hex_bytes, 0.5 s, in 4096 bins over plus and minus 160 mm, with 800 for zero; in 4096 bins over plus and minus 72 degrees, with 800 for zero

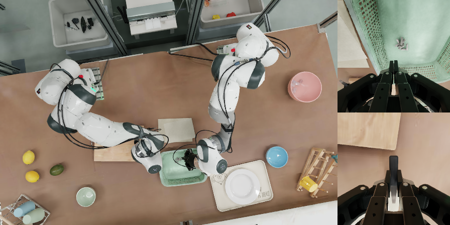R -133 1317 -16, -17 82 55, -13 -57 81, 12. L 90 1273 -189, -44 90 -3, 5 -1 -100, 4. Camera 1380, 0 100 8, 100 0 0

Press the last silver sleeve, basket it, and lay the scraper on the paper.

7F67FA7FD800800800FFF8B88969338017FE7FBF76
